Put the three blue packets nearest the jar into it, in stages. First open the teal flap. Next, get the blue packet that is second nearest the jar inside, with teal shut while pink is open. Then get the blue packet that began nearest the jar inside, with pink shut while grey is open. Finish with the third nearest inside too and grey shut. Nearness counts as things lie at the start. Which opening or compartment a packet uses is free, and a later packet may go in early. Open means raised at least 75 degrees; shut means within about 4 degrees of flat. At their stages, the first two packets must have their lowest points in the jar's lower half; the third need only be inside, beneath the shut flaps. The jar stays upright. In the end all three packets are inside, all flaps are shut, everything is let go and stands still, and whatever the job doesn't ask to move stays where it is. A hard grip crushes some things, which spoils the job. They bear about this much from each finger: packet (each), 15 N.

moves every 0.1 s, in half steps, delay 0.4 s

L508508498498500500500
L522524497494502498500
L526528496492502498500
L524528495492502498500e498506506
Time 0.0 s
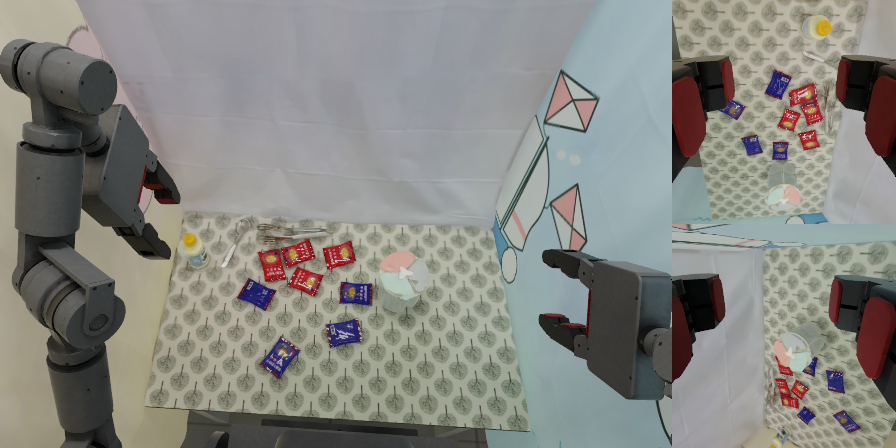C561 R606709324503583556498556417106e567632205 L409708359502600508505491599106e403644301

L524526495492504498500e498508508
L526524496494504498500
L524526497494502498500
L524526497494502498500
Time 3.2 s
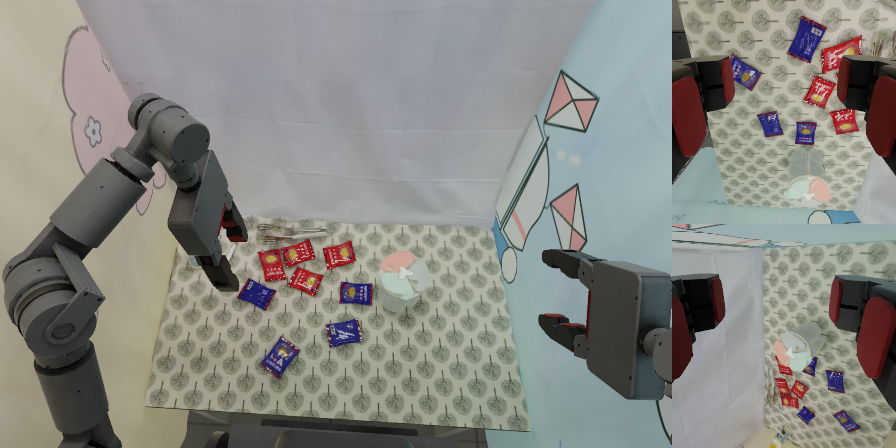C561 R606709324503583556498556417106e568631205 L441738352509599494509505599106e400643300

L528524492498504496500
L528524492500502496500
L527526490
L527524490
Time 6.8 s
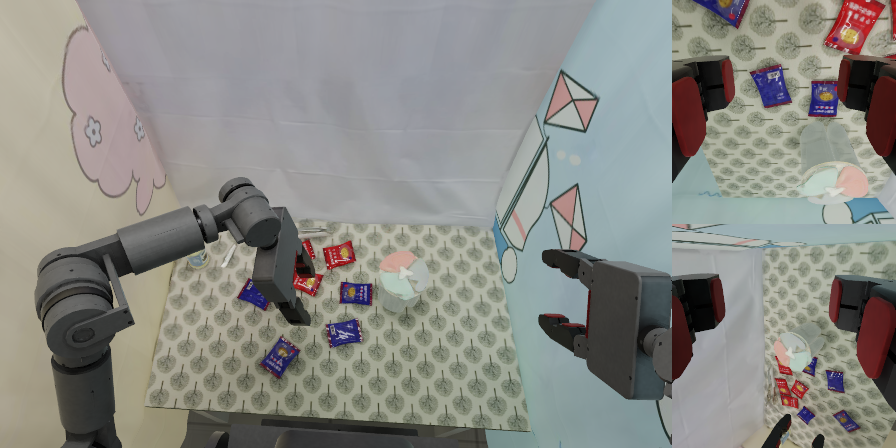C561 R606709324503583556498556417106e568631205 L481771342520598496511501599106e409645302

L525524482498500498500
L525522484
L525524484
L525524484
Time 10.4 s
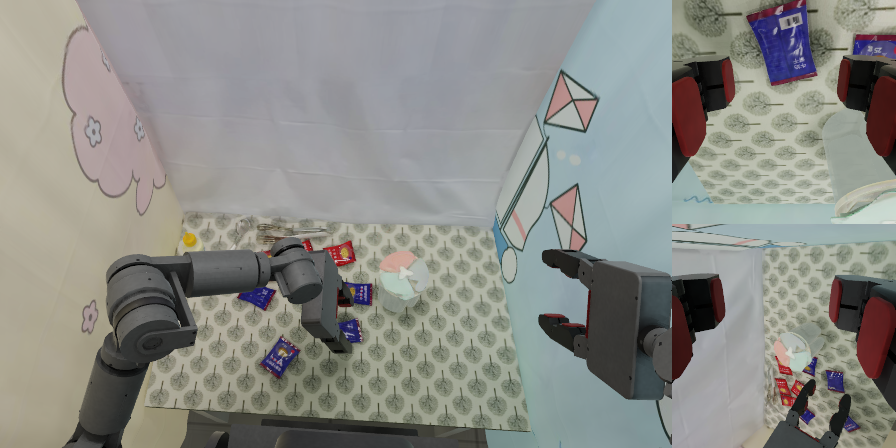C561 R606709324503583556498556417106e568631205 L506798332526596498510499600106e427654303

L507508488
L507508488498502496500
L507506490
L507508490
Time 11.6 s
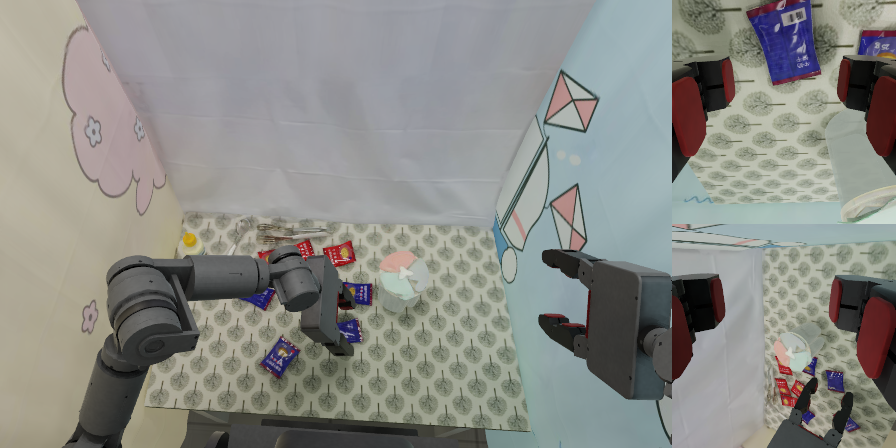C561 R606709324503583556498556417106e568631205 L507800331529596500510498599106e428654303

L502502496
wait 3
L500512502
L500524504
L500528502
L500528502
L502528502
L502528502
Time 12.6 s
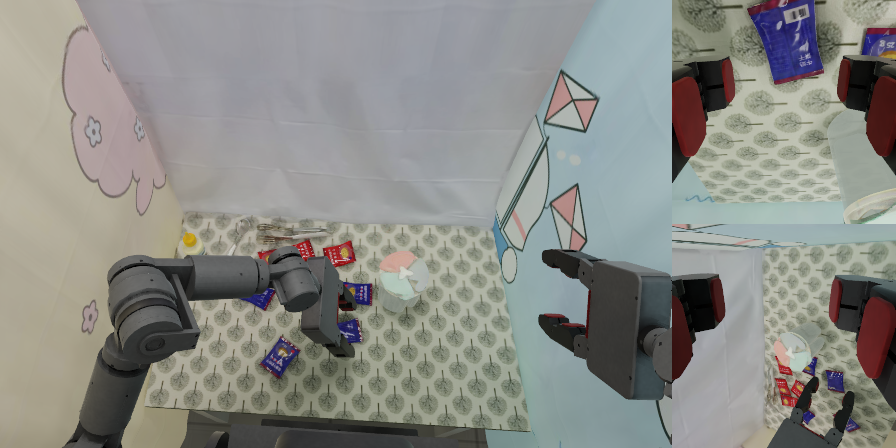C561 R606709324503583556498556417106e568631205 L508802331529596499510498599106e428655303

L500526504
L500524502500500500485
L500526500500500500485
L500516498500500500491
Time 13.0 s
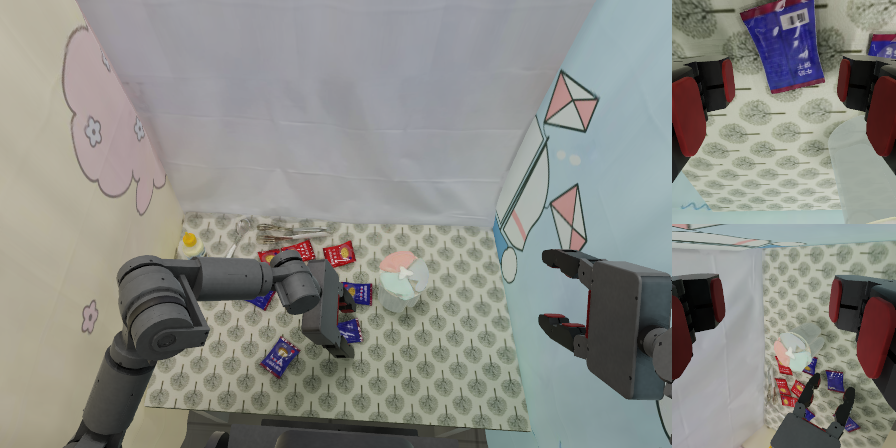C561 R606709324503583556498556417106e568631205 L508808331529596499510498599106e430658305

L500508498500500502479
L498504506500516502500e480530525
L497502512500530500508e461552543
L495502512500534500500
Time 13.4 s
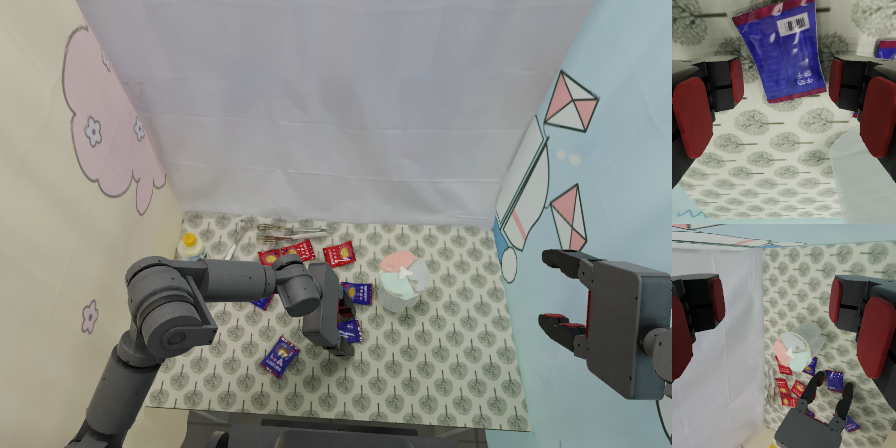C561 R606709324503583556498556417106e568631205 L508813332529596499510498599085e431662307

L498502506498534500500
L498502502498534500506
L500500500500534500505
L498500498500534500500e501550514
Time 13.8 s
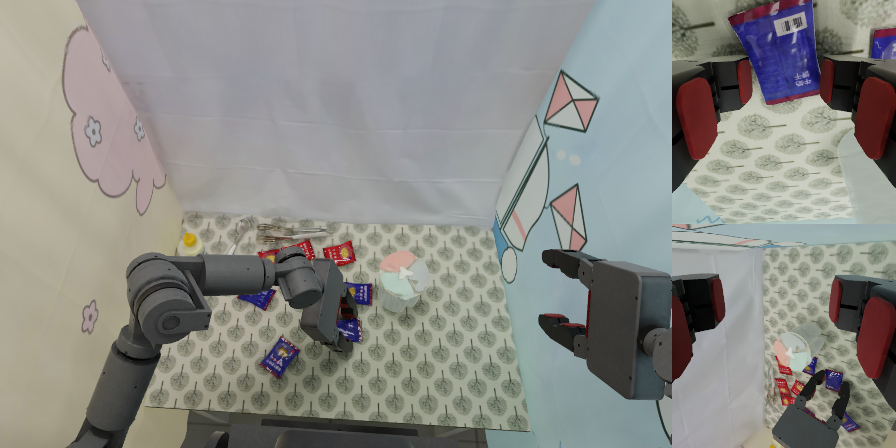C561 R606709324503583556498556417106e568631205 L508813334528596496524497597070e427668311

L496502492500536500500e507552510
L493504488500536500508
L491502491500534500500
L489502485498534502500
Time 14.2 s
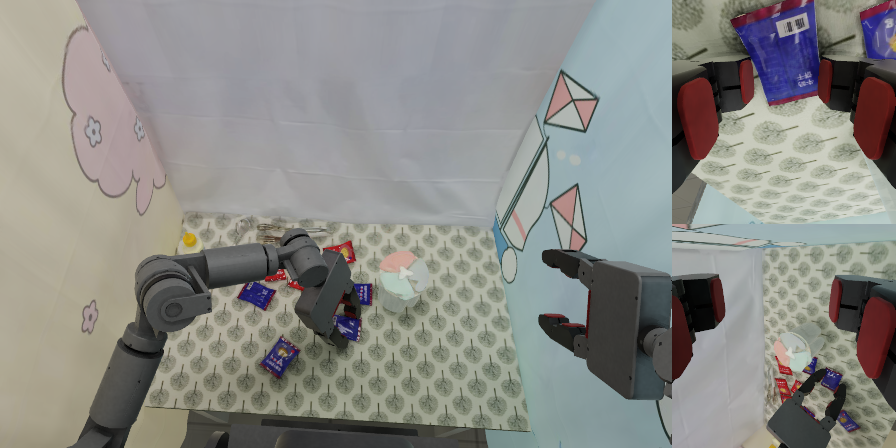C561 R606709324503583556498556417106e568631205 L508813335526596488549498587068e426678315

L489502483498534502500
L493498486500520500528
L498496494500506500516
L502476500500500500512
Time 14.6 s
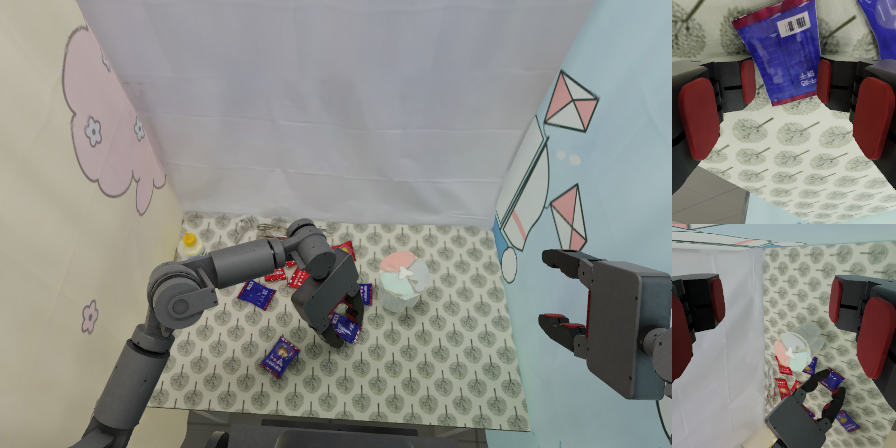C561 R606709324503583556498556417106e568631205 L507813334522596482569498572068e428686316

L500460500
L500446498500500500509
L500438502500500500514
L500462502
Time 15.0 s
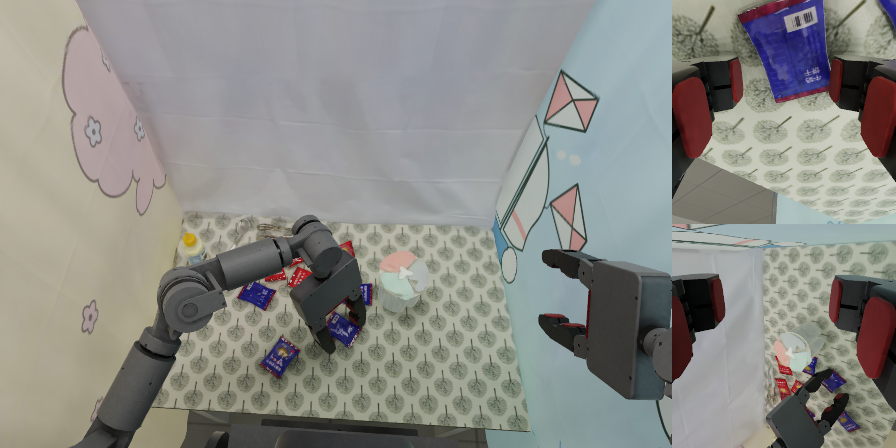C561 R606709324503583556498556417106e568631205 L505812331519596479578499563096e431689315

L500490498
hold
hold
hold
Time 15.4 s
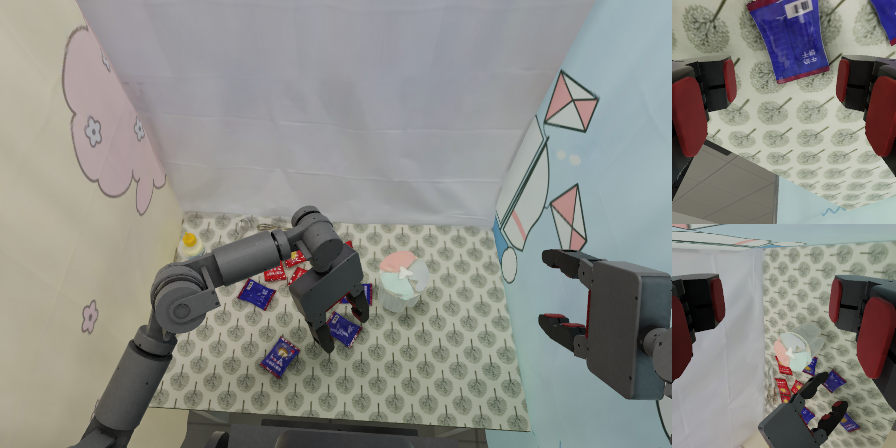C561 R606709324503583556498556417106e568631205 L506802331519596479578499562106e431684315

hold
L498512504504498504500
L498524508506496506500
L501526510508494507500
L500520506506496506500
L500520506506496506500
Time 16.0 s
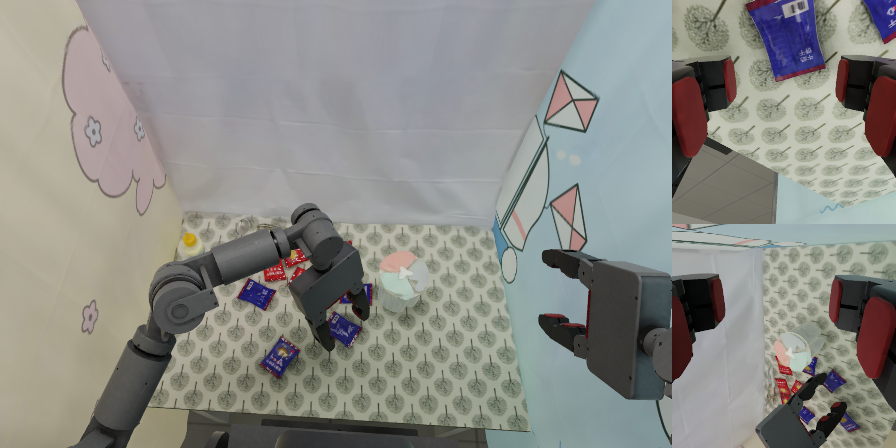C561 R606709324503583556498556417106e568631205 L506801331519596479578499563106e431683314

L498526508506496508500
L499528512508496507500
L498524506506496506500
L500520502502498502486
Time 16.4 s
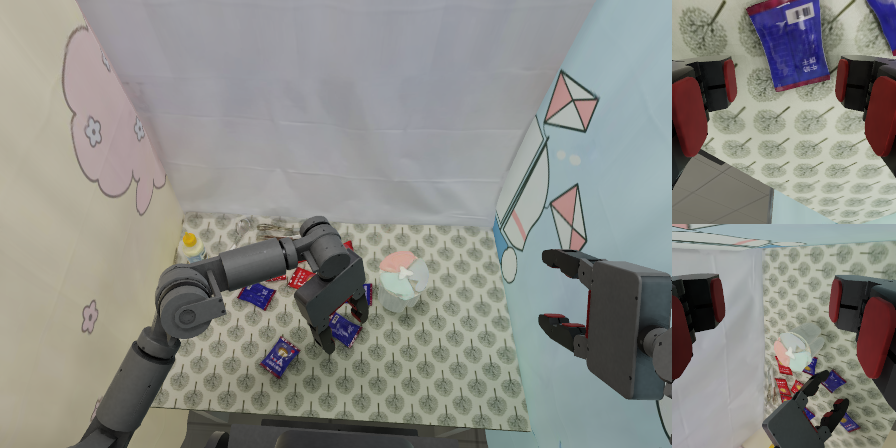C561 R606709324503583556498556417106e568631205 L506807332515598484576499565106e434683313

L500522502500500500486
L500516500500500500484
L500508500500500500487
L498502496500504500513
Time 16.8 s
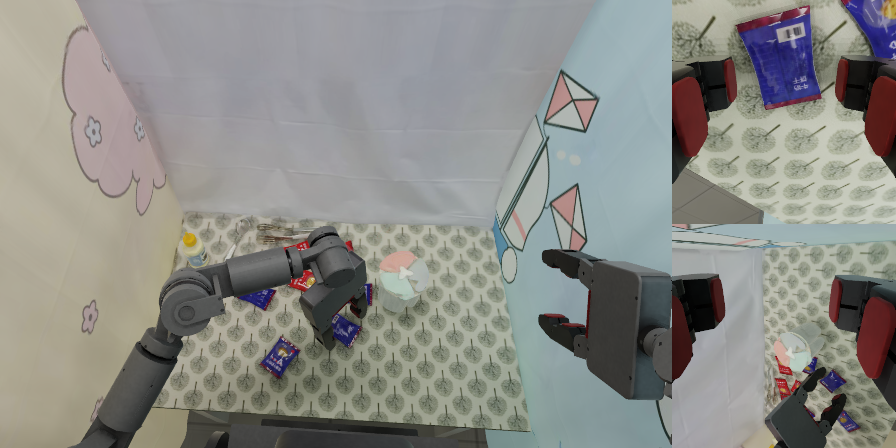C561 R606709324503583556498556417106e568631205 L505811335511599490573499568097e435687314

L496502492500506500500
L496500494500508500507
L494498492500508500500
L494500492500508500500e500478496
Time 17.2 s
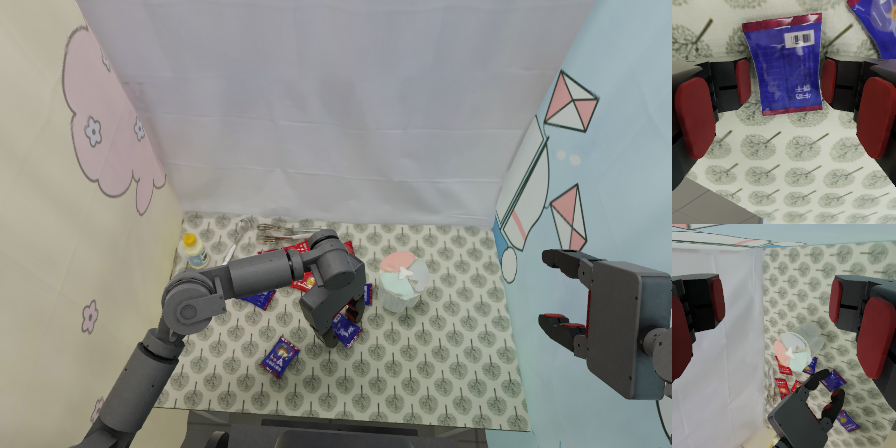C561 R606709324503583556498556417106e568631205 L505814335511599490574499568071e435690314

L494500492500508500505e504476496
L498496496500504500522
L500492500500502500517
L500476500500500500512
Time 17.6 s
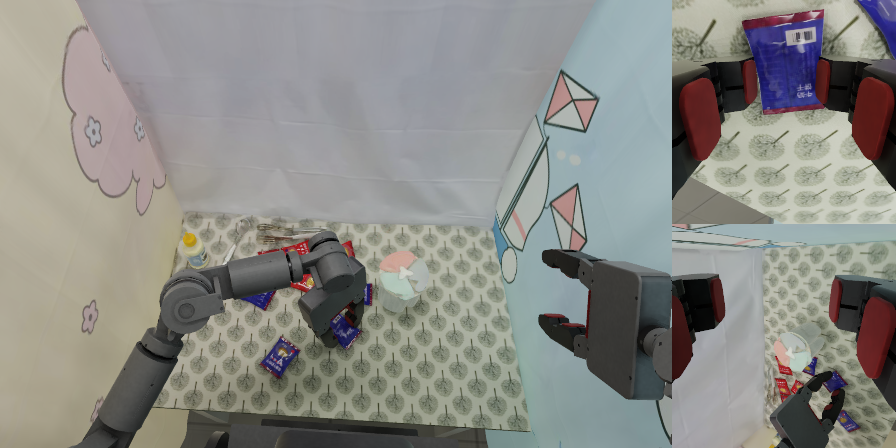C561 R606709324503583556498556417106e568631205 L504814333510599489577499563071e434689314

L500462500500500500506
L502446500500500500509
L500438500500500500513e501448488
L500460502e501460490
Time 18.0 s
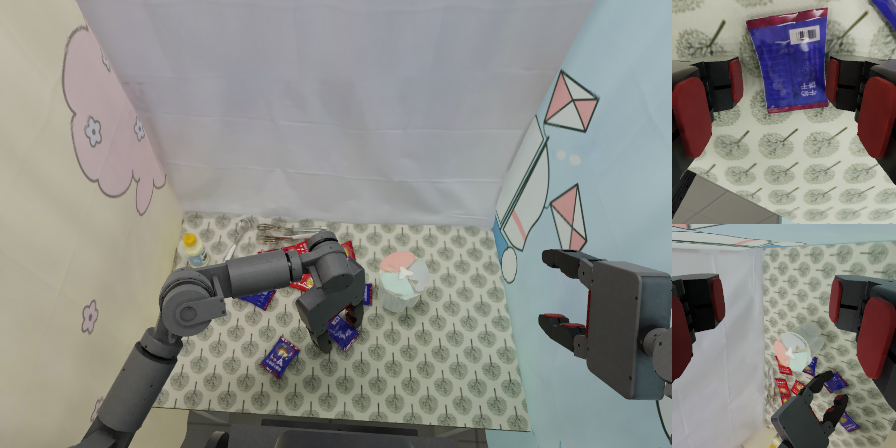C561 R606709324503583556498556417106e568631205 L503813331509599488579500561095e434686314

L502486500
hold
hold
hold
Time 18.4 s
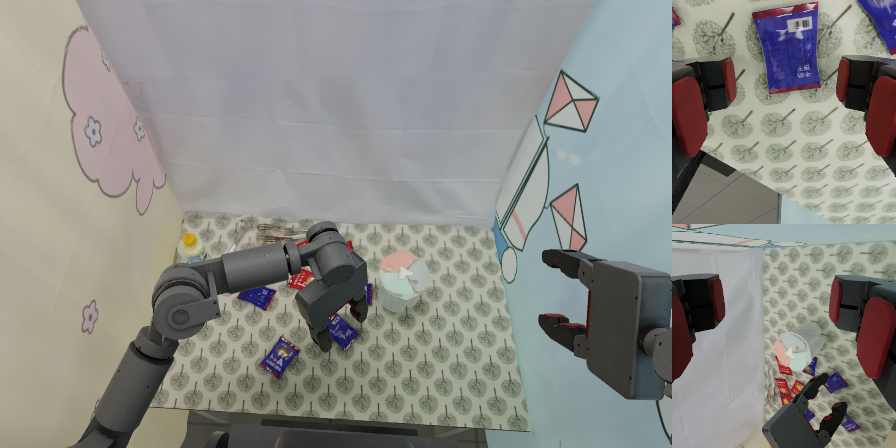C561 R606709324503583556498556417106e567632205 L504802332510599488579499561106e434680312

hold
R492508504500510506500 L492500497500506500500
R483514509499520512500 L484500495500510498500
R480516507499520514500 L484500495500510498500
R482516507499520514500 L484500495500512500500e490482499
R481516509499524514500e494500504 L482500493500512500500e492480497
R483514509499520512500e502498500 L484500495500510498500
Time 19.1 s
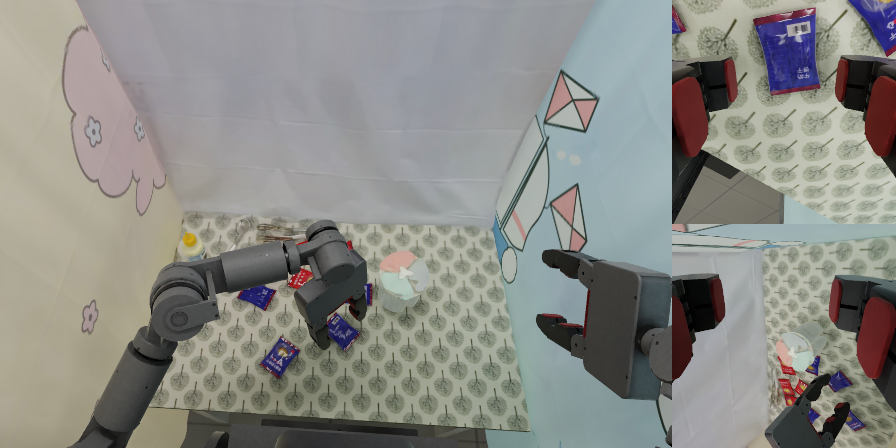C561 R605710324503583556492556418106e566632205 L502802331509599488581500559106e434678312

R483514509499520514500 L486500493500512498500
R483516509497524516500 L482500495500512498500
R484514507499520512500 L486500495500510498500
R482514507499520512500e504496500 L486500495502510500500e492480497
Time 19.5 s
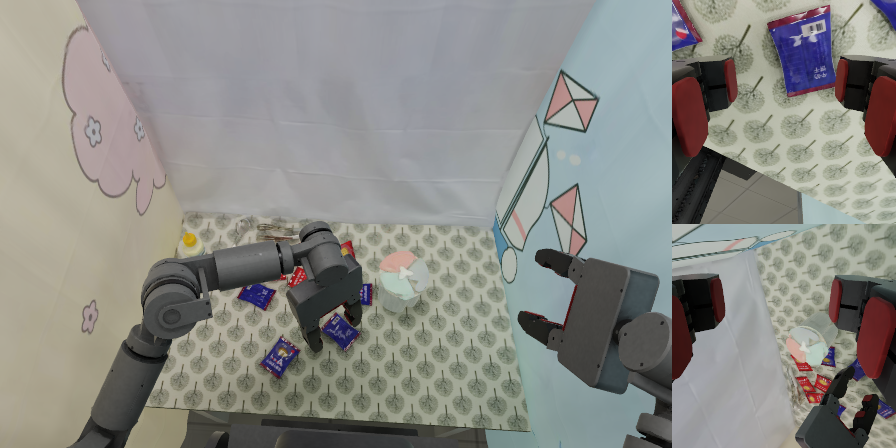C561 R601713326503584554473553420106e563633208 L499802329509599486586500552106e431675313

R481516509497526516500e510492501 L482500495502512500500e492478495
R484512507497520512500 L488498495500510498500
R486514505497520512500 L486498495500512498500
R480516507497524516500 L482500493500514498500
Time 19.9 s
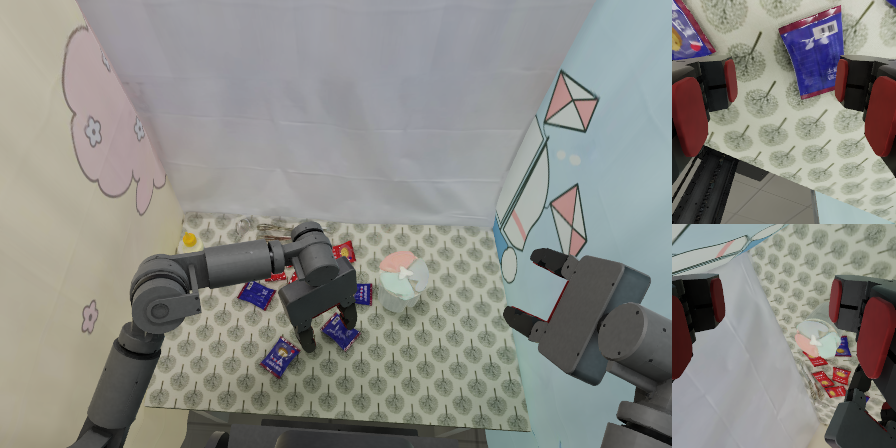C561 R597716327503585553456549425106e561633210 L495802328509599486589499545106e427674314

R484514505499518512500e510494501 L486500495500510498500
R486514507499520512500e514490497 L488500497502510498500e494482494
R483518509497526516500 L484500495502514498500e494478494
R486510507499520510500 L486498497500510500500
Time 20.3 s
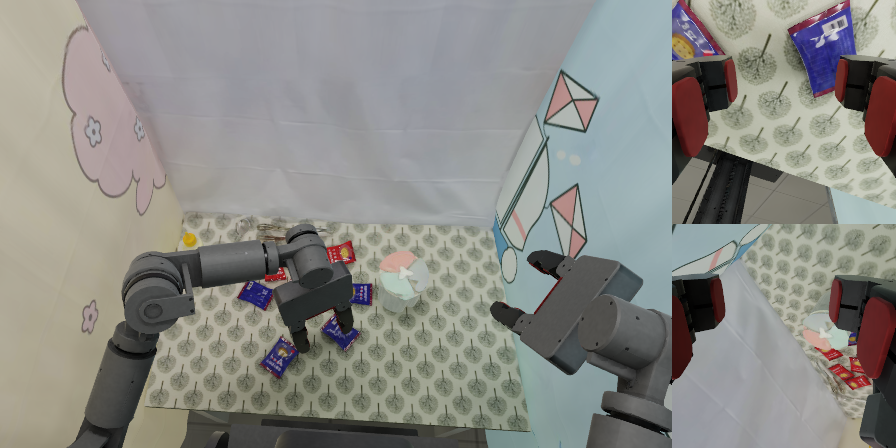C561 R594719329503586551439542433106e561633212 L491802326508599485593498537106e425671313

R486512505499520510500 L488500497500510500500
R482516507497526516500e511492509 L484500493502514498500
R486514505497518512500e522486503 L486500495502510498500
R488512507499518512500 L488500497502510498500
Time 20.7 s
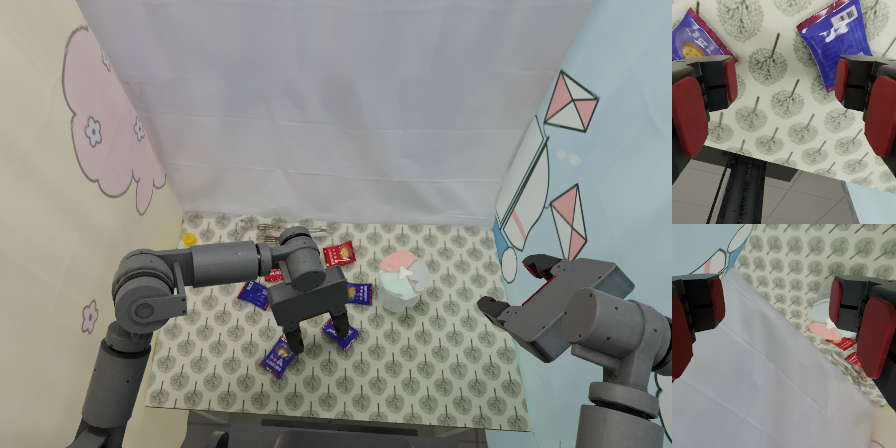C561 R591722331502587549425534444106e561632214 L488802325508599485596496528106e422668313

R483516509499526516500 L484500495500514498500
R486512505499520512500 L488500497500510500500e500486494
R486512505499520512500e510492503 L488500497502510500500e502482492
R483516509499526516500e512490507 L484500493502514498500
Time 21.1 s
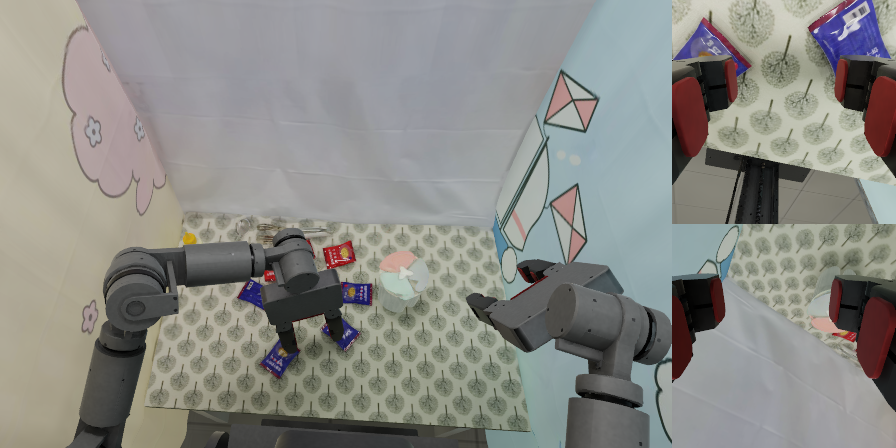C561 R588725331501588547414525455106e562631215 L485803324508599485598495520106e420667313

R490512507499518510500 L490498497500510498500
R488512505499520510500 L490498499500510498500
R482516507499526516500 L486500495502512498500
R486512505499518512500e514490505 L490500497502508500500e500486492
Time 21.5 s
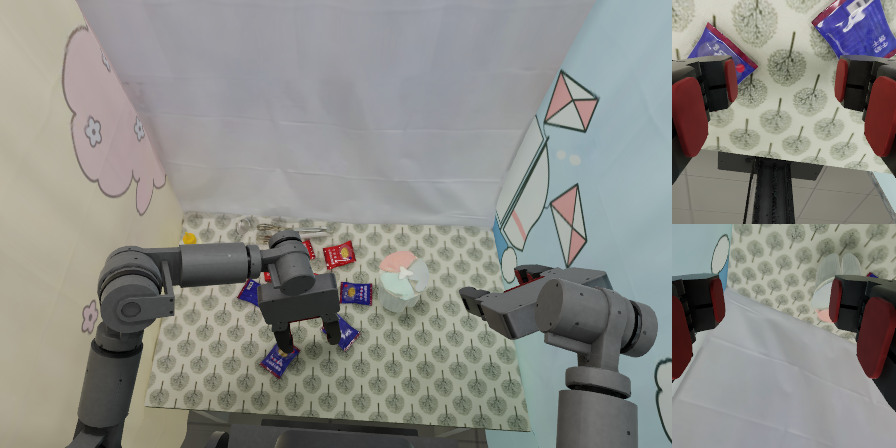C561 R585728333501589546406516471106e561631218 L482802323507599485599494511106e418665313

R486514505499520512500e518488505 L490500497502510500500e502486492
R485516509499526516500 L486500495502514498500
R488512507499518512500 L490500497500510498500
R488512507499518512500 L490500499500510498500
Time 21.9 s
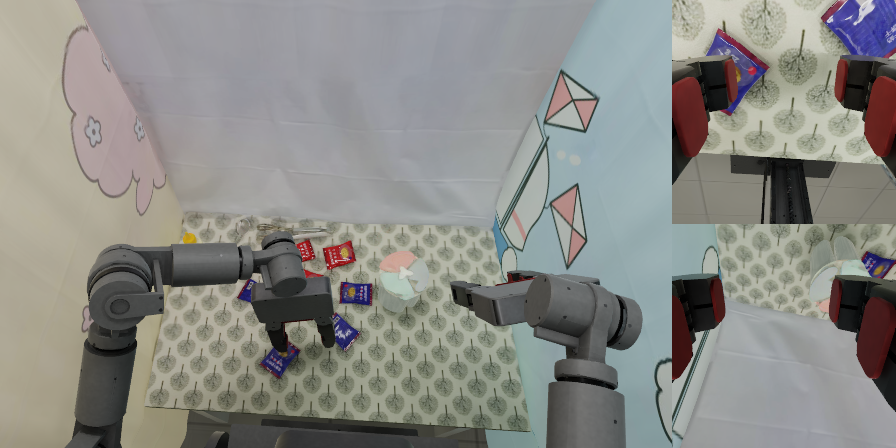C561 R582731334499589545401506486106e560632220 L479802322507599485600494504106e415663313

R482516507499526516500 L486500495502514500500e498488494
R484512505499520512500e512492501 L490500497502510500500e503486492
R486512507499520510500e518488501 L490500497500510498500
R483516509499526514500 L488500495500514498500
